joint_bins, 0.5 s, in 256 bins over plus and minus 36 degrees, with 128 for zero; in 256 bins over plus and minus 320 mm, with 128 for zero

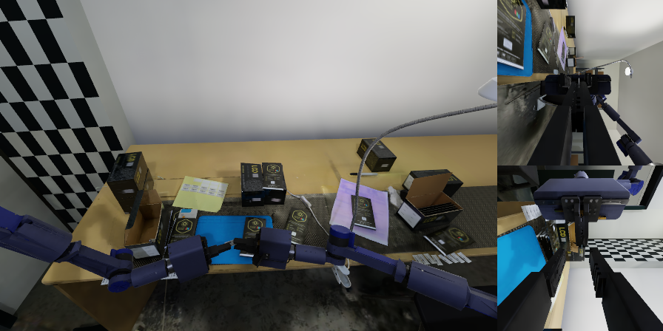R joints -27 70 12 -72 -10 -33 -32, 515 30 151, 14 99 0, 0 0 100, 24. L joints -15 67 63 -93 90 63 95, 502 66 155, 37 -93 -1, 0 -1 100, 0. Base. Camera 170 0 744, 77 0 -64, 1 -100 1

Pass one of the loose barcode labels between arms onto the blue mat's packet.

128 129 128 129 128 128 128 0 128 128 128 128 128 127 127 0 128 128 128
